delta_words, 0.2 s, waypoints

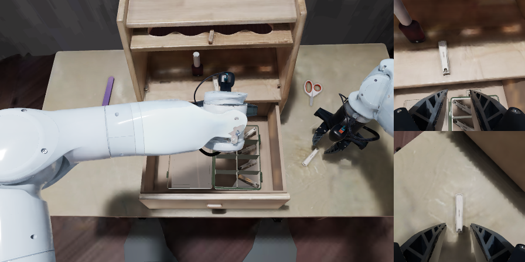R 325 803 293, -23 94 -25, -73 0 68, 30. L 41 668 355, 6 83 56, 100 -1 -9, 29. Camera 867, -4 92 39, 100 5 0

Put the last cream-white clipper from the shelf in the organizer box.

R right 0 tipaway 0 close 1 L left 12 up 22 away 31 tipaway 4 ccw 10 open 1
